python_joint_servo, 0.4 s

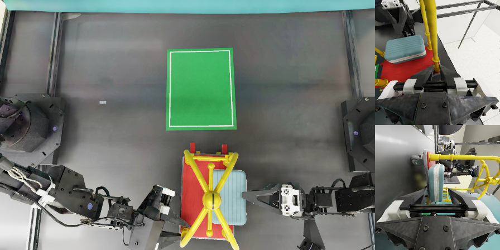R joints 45 24 57 -132 77 83, -154 -106 90, 2 99 -11, -1 11 99, 62. L joints -35 18 37 -36 -28 23, -234 32 82, -24 -83 -50, -96 28 1, 15. Camera -134 3 680, 23 5 -97, 2 -100 -4
right.servo_j([0.794, 0.412, 0.991, -2.298, 1.351, 1.441])
right.gripper.move(0.062)
left.servo_j([-0.614, 0.309, 0.652, -0.628, -0.496, 0.401])
left.gripper.move(0.015)

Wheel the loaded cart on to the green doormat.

right.servo_j([0.813, 0.286, 1.010, -2.268, 1.291, 1.362])
right.gripper.move(0.063)
left.gripper.move(0.000)
